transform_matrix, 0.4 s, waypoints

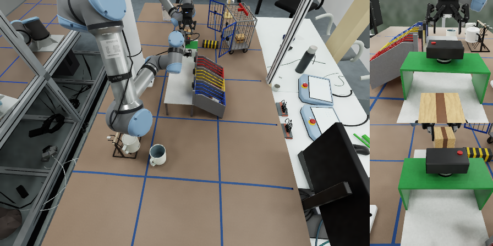R 337 -79 247, 1 64 -77, 100 -1 0, 81. L 359 243 215, 5 -88 -47, -100 -6 0, 55. Camera 436 -1135 1007, -4 57 -82, 100 7 0
right matrix: 0.010 1.000 0.009 0.337 0.766 -0.013 0.643 -0.079 0.643 0.000 -0.766 0.247; gripper: 0.081
left matrix: 0.032 -0.998 0.051 0.359 -0.472 -0.060 -0.880 0.243 0.881 0.003 -0.473 0.215; gripper: 0.055

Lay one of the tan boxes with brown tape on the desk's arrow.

right matrix: 0.009 1.000 0.008 0.337 0.766 -0.012 0.643 -0.080 0.643 0.000 -0.766 0.247
left matrix: -0.005 -1.000 -0.011 0.348 -0.473 0.012 -0.881 0.237 0.881 0.001 -0.473 0.188; gripper: 0.015
